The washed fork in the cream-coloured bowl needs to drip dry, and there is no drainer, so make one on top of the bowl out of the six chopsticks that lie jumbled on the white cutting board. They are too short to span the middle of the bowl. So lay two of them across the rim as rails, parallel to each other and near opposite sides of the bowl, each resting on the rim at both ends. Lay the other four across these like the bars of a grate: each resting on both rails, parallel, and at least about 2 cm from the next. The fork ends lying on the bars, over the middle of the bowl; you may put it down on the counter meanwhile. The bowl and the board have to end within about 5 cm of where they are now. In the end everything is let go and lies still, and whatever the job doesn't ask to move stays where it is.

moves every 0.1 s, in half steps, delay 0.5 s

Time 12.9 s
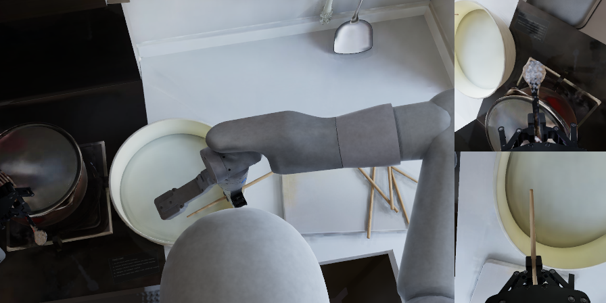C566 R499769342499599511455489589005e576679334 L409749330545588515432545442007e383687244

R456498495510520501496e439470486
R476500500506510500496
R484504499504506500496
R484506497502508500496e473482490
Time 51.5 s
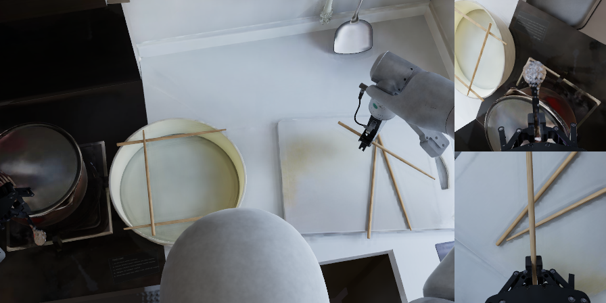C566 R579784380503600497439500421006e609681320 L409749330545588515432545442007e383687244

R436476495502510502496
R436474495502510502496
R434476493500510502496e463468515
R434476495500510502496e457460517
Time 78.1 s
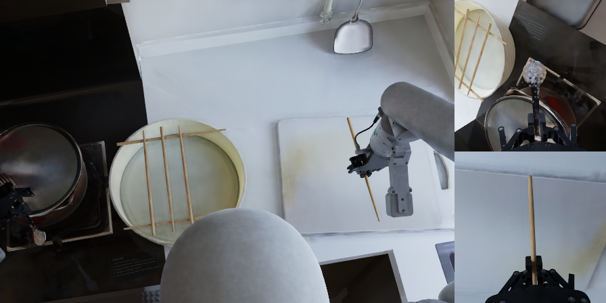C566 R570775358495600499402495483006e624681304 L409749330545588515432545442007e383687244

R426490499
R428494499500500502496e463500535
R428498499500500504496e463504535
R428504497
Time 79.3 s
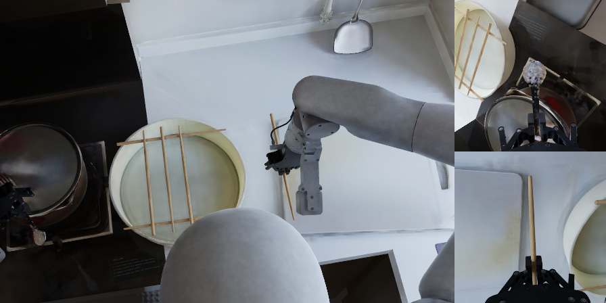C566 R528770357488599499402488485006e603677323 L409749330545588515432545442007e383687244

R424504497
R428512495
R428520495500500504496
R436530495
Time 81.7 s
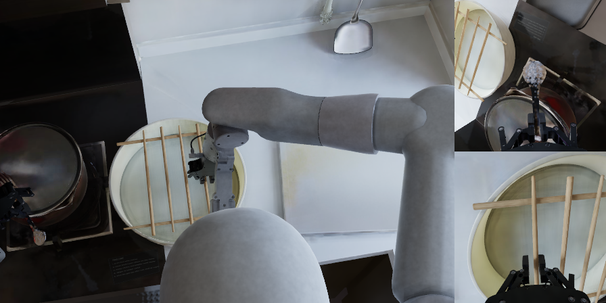C566 R491776355483599498402483486013e573682335 L409749330545588515432545442007e383687244

hold
hold
hold
R522496504500502500500 L523502510498494502493
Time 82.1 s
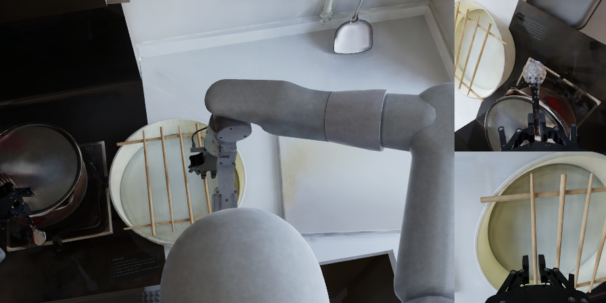C566 R491771356483599498403483486013e576679334 L409749330545588515432545442007e383686245

R546494507500504500500 L545504519494490504493
R563494513502506498500 L561504522492490503493
R569496513504508496500 L565504523490488505493
R569494513504508496500 L567506521490486505493
R569494513502508496500 L567506521490486505493e505486542
R571494511502508496500 L565506521490486505493e507486547
R571494511502506498500 L569506523492486505493
R569494511502506498500 L566506525491486507493
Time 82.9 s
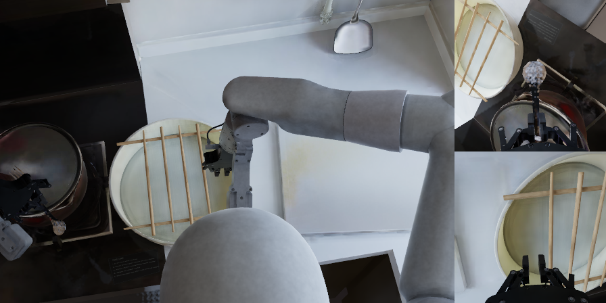C566 R500770357483599499402483488013e583678332 L418750335542590515437540434007e383683248

R569494513504508496500 L567504523491488507493
R569494511504508496500 L567508523492488505493
R569492511502510496500 L565512523492486505493
R569494511504510496500 L563516523491484507493
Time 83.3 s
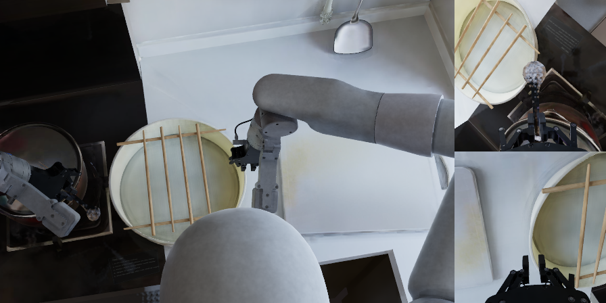C566 R515768359486599502401486493013e594676328 L433751340536593513445532423007e385678259

R569494511504510496500 L563518523489482507493
R570494509504514496500 L562522525489480509493
R569492511506516496500 L560524526491478511493
R569494511508518495500 L559524522489474511493
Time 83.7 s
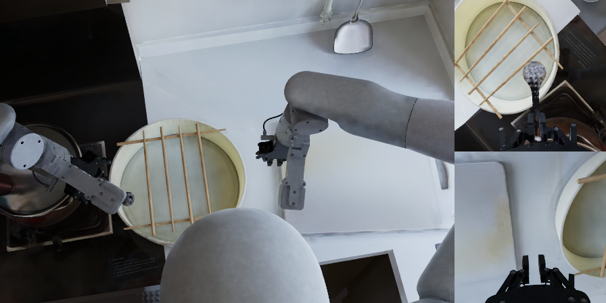C566 R527767361488599505401488497013e603675323 L444752345531594511452526416007e389673270

R569494511508520495500 L555526520489470513493
R568494509508518495500e533492462 L549526520489468513493
R562494508508516497500e529492464 L539522515491472511493
R540494507506510498500 L523514510495482508493
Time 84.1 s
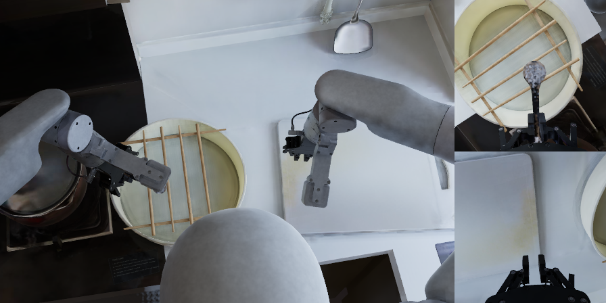C566 R543765364491599510401491506013e612675316 L458757351522597508466515407007e398669285

R518498505 L523512510495482508493
R506500502 L525514512495476510493
L525514510495480510493
L522512508496486506493
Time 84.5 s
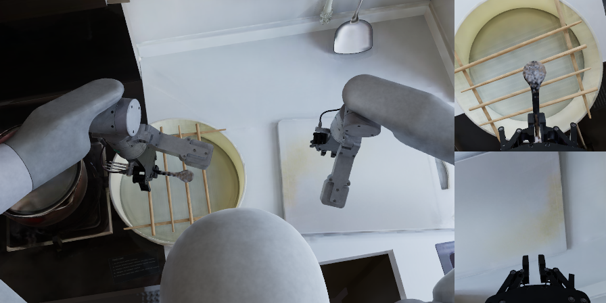C566 R555764365496599515402494517013e618675310 L467761354513599504485506401007e408668297

L518510507498490504493
Re496488502 L514508507500490504493
Re496488502 L512506505500492504493
L512506505498494502493
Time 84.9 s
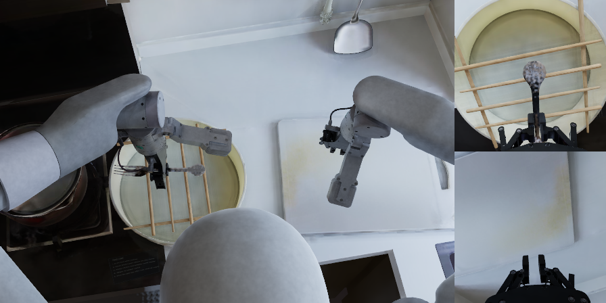C566 R558763366497598518402493520013e620675307 L472765356505600502502502400007e415669304

L512506505498494502493
L512504505500492502493
L512504505500494502493
L506502502
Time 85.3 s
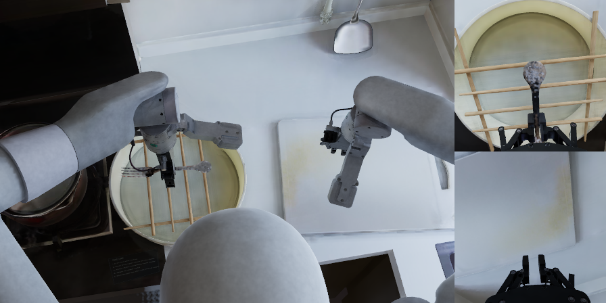C566 R558763366497598517402494520013e620674307 L474766357502600501509501400007e419671307

hold
hold
hold
L502514500
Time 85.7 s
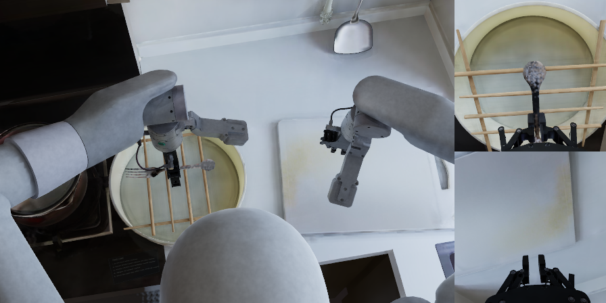C566 R558763366497598517402494520013e620674307 L477767358500600500514500401007e422672309

L502526500
L500532498
L500530500
L500526500
L500524500
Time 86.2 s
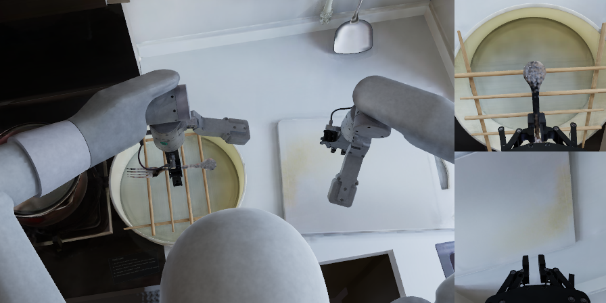C566 R558763366497598517402494520013e620674307 L477768358500600500514500401007e423673310

L498516500e510496505
L498510500e510490503
L496502504502500502514
L498500502500500502511
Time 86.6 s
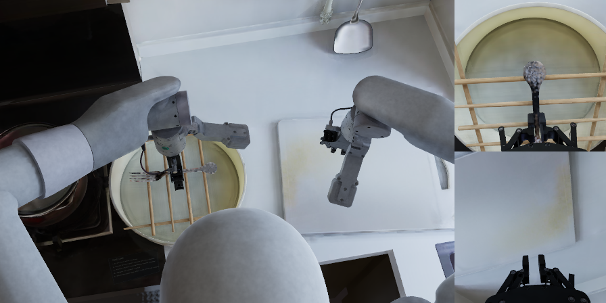C566 R558763366497598517402494520013e620674307 L477774358500600500515500401007e423676311

L498500500500500500508
hold
hold
hold
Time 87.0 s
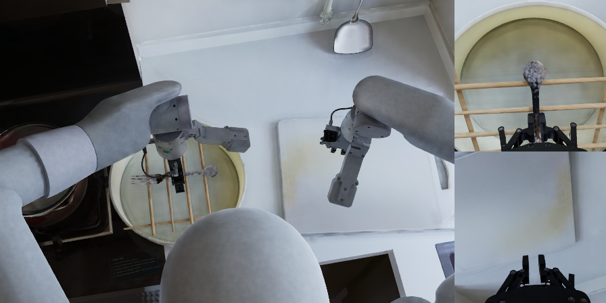C566 R558763366497598517402494520013e620674307 L477776358500600500515500401008e424676311

hold
L500492500
L500484500
L498466500
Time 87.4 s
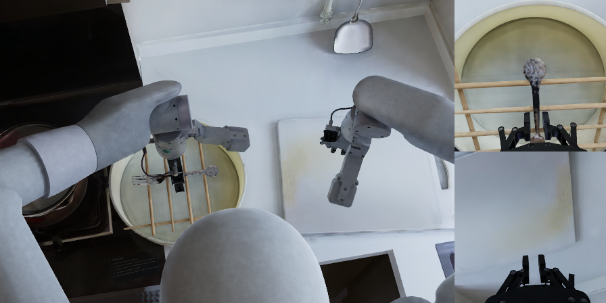C566 R558763366497598517402494520013e620674307 L477776358500600500515500401017e424676311

L498452500
L494442504508500497500
L492438503513500493500
L482438501515500489500
L478438500517500487500
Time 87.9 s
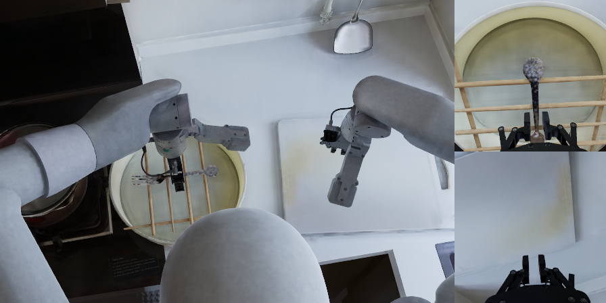C566 R558763366497598517402494520013e620674307 L477774358500600500514500401017e424674310

L472440498515500487500e448472446
L472442498515500489500e454474445
L480466501508498495500
L492490499
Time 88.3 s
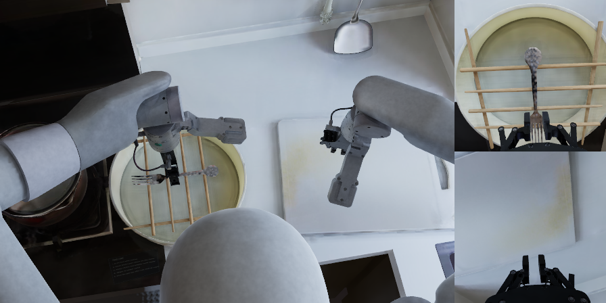C566 R558763366497598517402494520013e620674307 L475761358504600507514506401017e417668304

hold
hold
hold
hold
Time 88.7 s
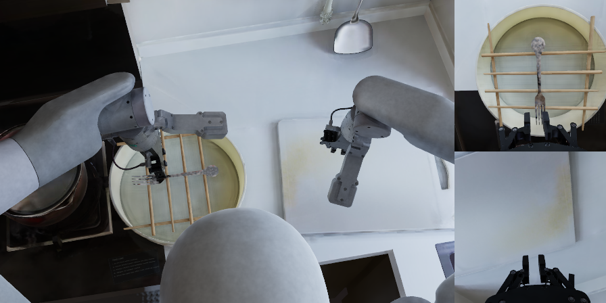C566 R558763366497598517402494520013e620674307 L470752357511598515515513402017e409664296

hold
hold
hold
hold
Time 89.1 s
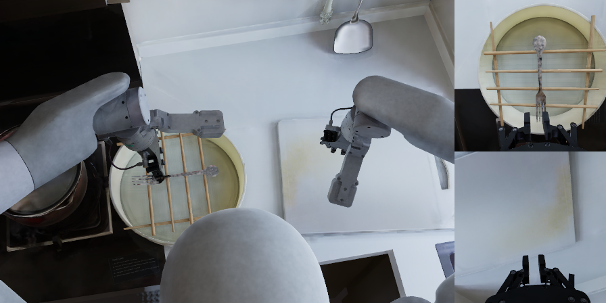C566 R558763366497598517402494520013e620674307 L470751357512598516516514402017e408664295

hold
hold
hold
hold
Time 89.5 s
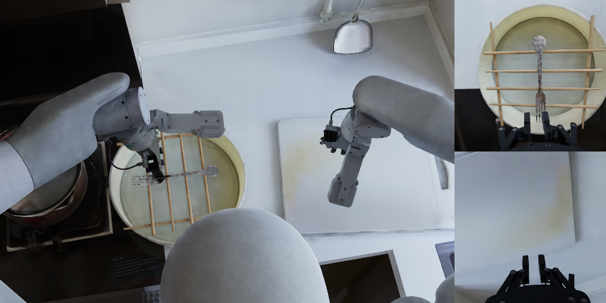C566 R558763366497598517402494520013e620674307 L470751357512598516516514402017e408664295

hold
hold
hold
hold
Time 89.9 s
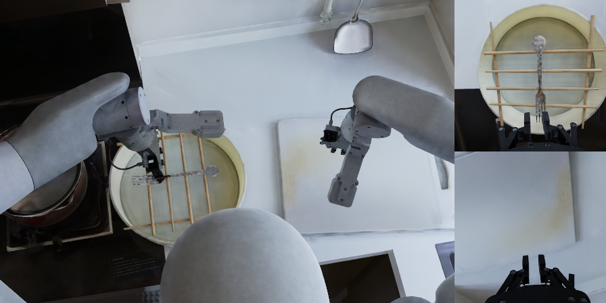C566 R558763366497598517402494520013e620674307 L470751357512598516516514402017e408664295

done
